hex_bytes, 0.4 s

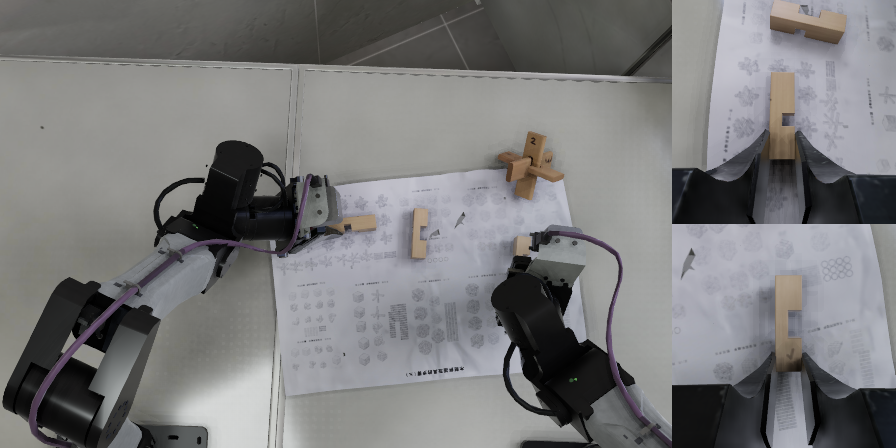R 251 999 87, 9 71 70, 99 1 -13, 19. L -2 1001 168, 90 43 8, 12 -7 -99, 19. Camera 1028, 0 99 17, 100 0 0

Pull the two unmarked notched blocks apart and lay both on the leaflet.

8008008007FC8097FAA2B8007FE7FE80680080CA23
